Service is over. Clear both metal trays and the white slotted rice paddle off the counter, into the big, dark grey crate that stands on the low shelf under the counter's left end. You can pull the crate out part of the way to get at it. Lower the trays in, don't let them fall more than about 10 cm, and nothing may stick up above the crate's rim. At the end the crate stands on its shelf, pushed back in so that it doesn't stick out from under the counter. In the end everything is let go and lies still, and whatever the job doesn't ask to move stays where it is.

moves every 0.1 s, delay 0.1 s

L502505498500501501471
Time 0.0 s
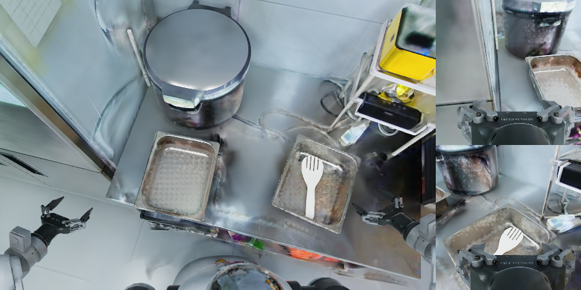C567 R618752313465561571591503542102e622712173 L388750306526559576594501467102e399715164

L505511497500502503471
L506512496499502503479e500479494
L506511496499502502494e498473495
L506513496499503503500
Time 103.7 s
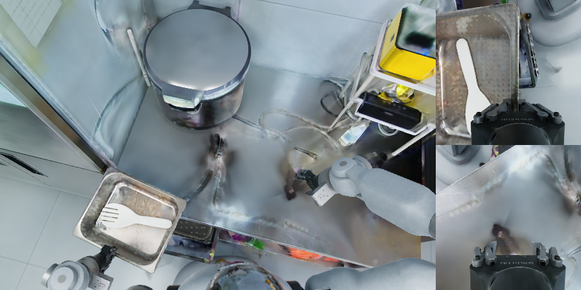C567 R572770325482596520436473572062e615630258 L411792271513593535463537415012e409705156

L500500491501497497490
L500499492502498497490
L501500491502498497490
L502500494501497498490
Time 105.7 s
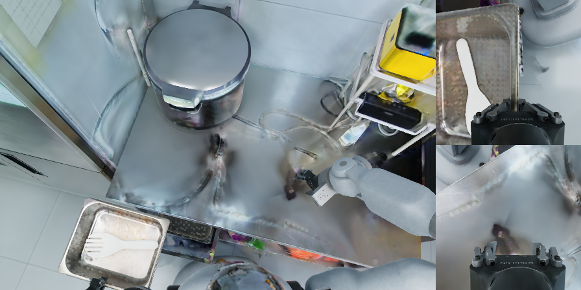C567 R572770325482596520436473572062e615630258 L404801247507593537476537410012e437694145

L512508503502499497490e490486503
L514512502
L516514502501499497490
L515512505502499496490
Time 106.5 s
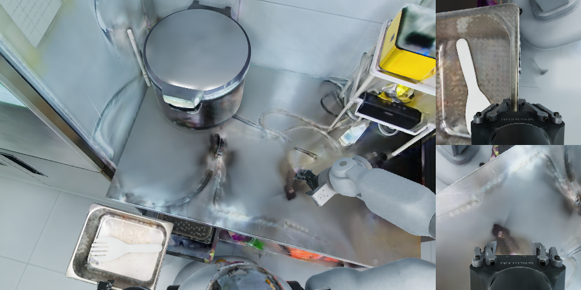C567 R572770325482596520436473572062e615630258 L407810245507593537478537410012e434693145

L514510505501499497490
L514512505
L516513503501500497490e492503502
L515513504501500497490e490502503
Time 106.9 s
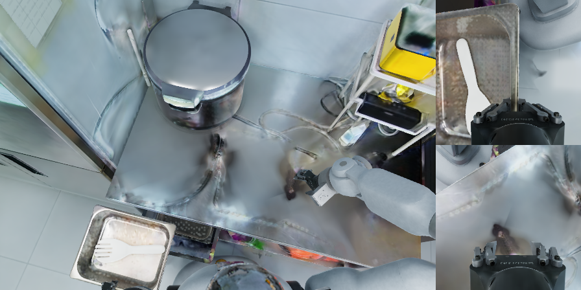C567 R572770325482596520436473572062e615630258 L409815244506593536478537410012e434695146

L516513504501500497490
L515513504502499497490
L516513504502499497490
L514510504501499497490
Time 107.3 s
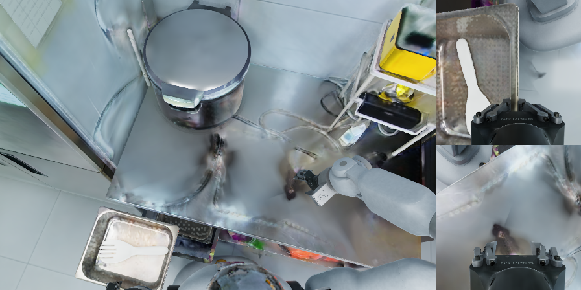C567 R572770325482596520436473572062e615630258 L411821244507593536477536410012e431697146

L514510504501499497490e494505502
L514512504e492505503
L516513504501500497490
L516513504501500497490
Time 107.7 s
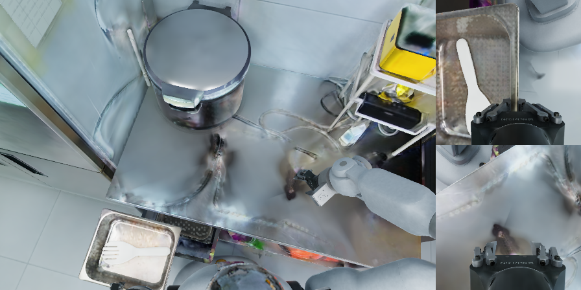C567 R572770325482596520436473572062e615630258 L413825243506593535478536409012e430700146

L515513504
L516513504501499497490
L516513505502499497490e490506504
L514510504e488502504
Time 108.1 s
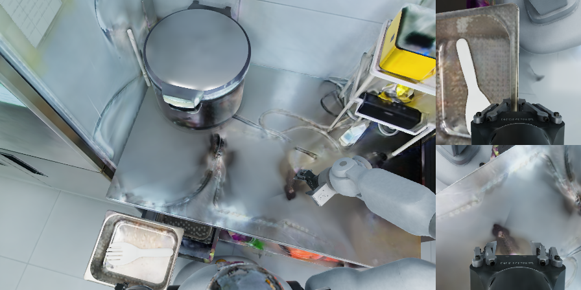C567 R572770325482596520436473572062e615630258 L415831243506593535478536409012e429703147

L514510502
L515511502500500498490
L516512505
L516513505
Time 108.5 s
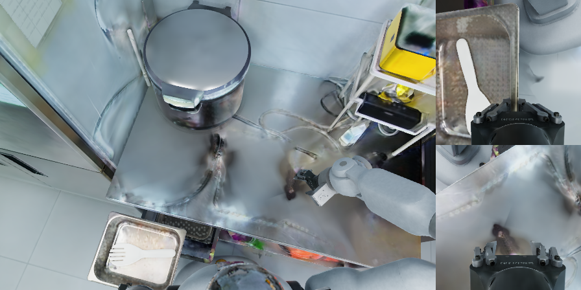C567 R572770325482596520436473572062e615630258 L417836242506594535478535409012e427705148

L516513504e489507505
L516513504e487506506
L516513504
L515510503
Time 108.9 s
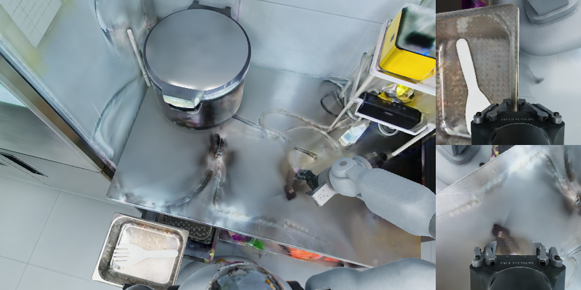C567 R572770325482596520436473572062e615630258 L419841242506594534478535409012e424708149

L514509505
L516510507501500498490
L517512507e492513506
L517512507e492512506
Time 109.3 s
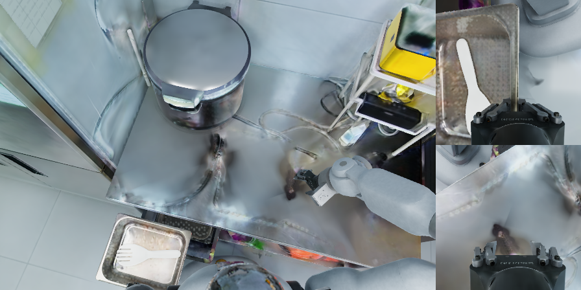C567 R572770325482596520436473572062e615630258 L421846242506594534477535409012e424712150

L517512506500500497490
L517512507
L516512507
L514509506
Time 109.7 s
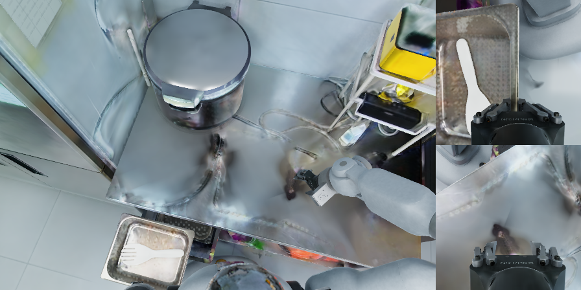C567 R572770325482596520436473572062e615630258 L424851243506594533478534409012e422717152

L516508507
L517508510
L518509512500499498490
L518509512
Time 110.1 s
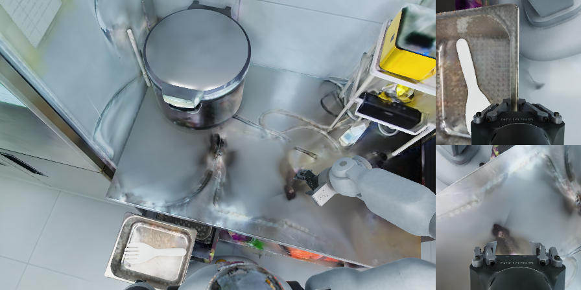C567 R572770325482596520436473572062e615630258 L426855245506594533478533408012e422722153

L518509513e495515508
L519508512e494514508
L518508511
L516506509
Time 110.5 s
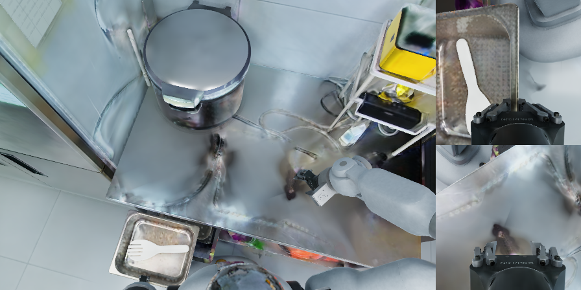C567 R572770325482596520436473572062e615630258 L429859249506594532478533408012e422728155

L515504512500501498490
L516504514
L518503518
L517503517
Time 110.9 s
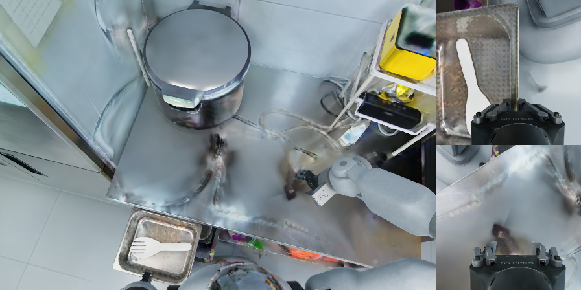C567 R572770325482596520436473572062e615630258 L432862252506595531477532408012e422733158

L517503516
L518503516
L518503516500500498490
L516502513
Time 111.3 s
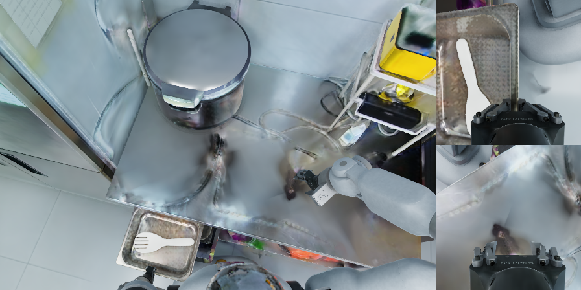C567 R572770325482596520436473572062e615630258 L434863257506595531477531408012e422738160

L516500514
L516500516
L517500518e496513511
L517499519e496513512
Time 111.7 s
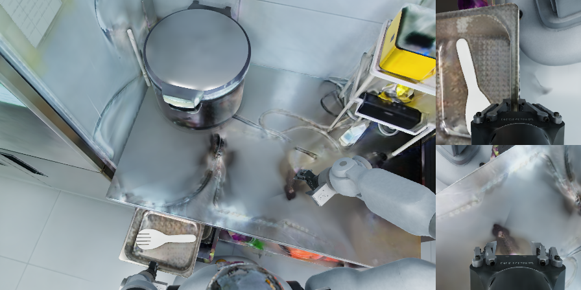C567 R572770325482596520436473572062e615630258 L436865262505595530478531408012e423743163

L517499517
L517499518
L516500518500501498490
L515499514
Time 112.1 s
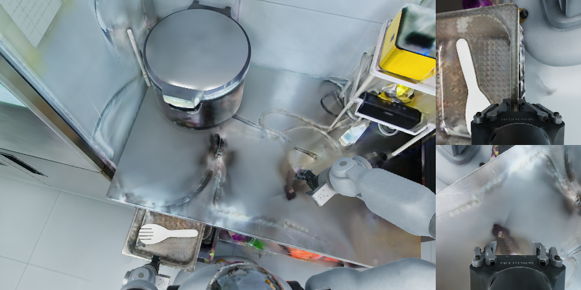C567 R572770325482596520436473572062e615630258 L438865268505595530477530407012e422747167

L516499515
L516499516
L517499518
L517499518
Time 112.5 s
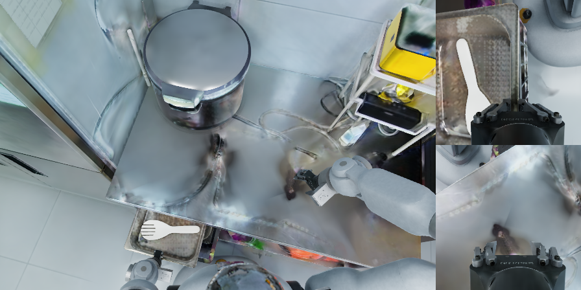C567 R572770325482596520436473572062e615630258 L440866272505595529477530407012e422752171

L517499517
L517498518e497512514
L516498518500501498490e497512515
L515498514
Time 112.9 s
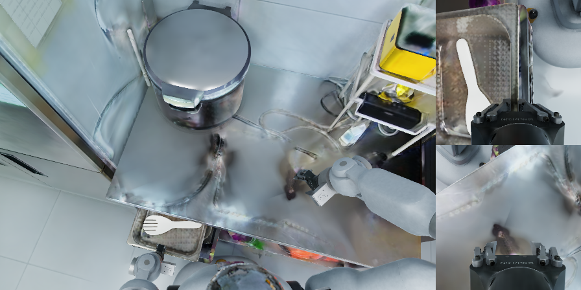C567 R572770325482596520436473572062e615630258 L442866278505596529477530407012e423756175

L516499515
L517499515
L517498517
L516498518
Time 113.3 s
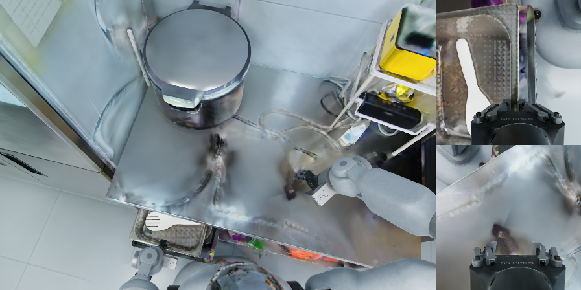C567 R572770325482596520436473572062e615630258 L444867283505596528477529407012e423760179

L517499518
L517499518e497511517
L516499517500501498490e496510517
L514498514
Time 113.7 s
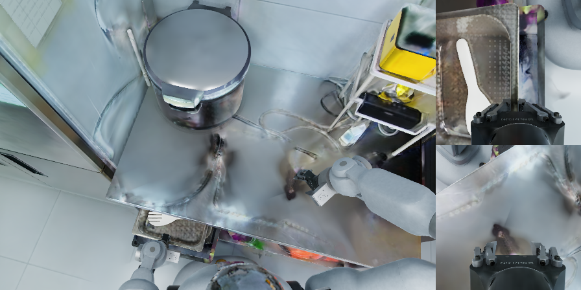C567 R572770325482596520436473572062e615630258 L446867288505596528477529407012e423764184

L514498513
L515498512
L516498512
L515498512
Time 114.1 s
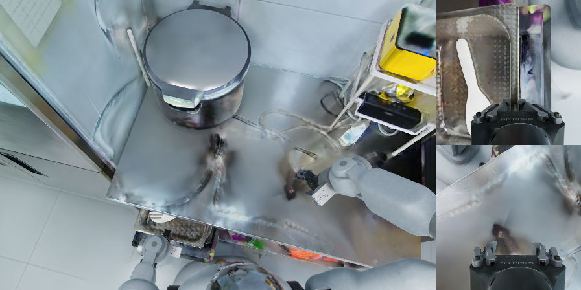C567 R572770325482596520436473572062e615630258 L447868292505596528477528407012e423766188

L514498511
L513497510e496504511
L513497510e495504511
L512497510
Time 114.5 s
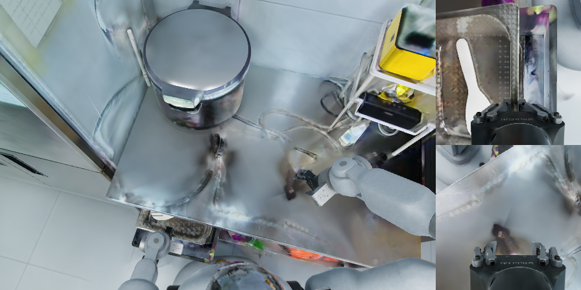C567 R572770325482596520436473572062e615630258 L449868295505596528477528407012e423768191

L512498509
L512498508
L512497508
L513497508
